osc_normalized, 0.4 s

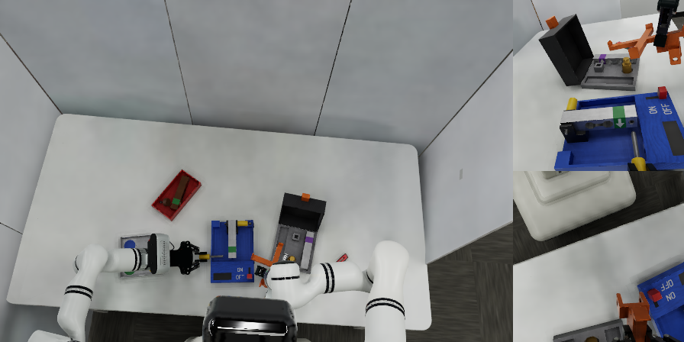R 237 -52 117, 18 7 -98, 29 95 12, 14. L 286 143 57, 20 -73 -66, -98 -9 -20, 14. Camera 53 -22 1323, 37 2 -93, 6 -100 0

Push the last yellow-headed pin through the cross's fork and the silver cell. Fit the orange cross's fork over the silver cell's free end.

[0.196, 0.246, 0.056, 0.041, -0.159, 0.227, 1.00, -0.002, -0.005, 0.000, 0.000, 0.000, 0.000, 1.00]
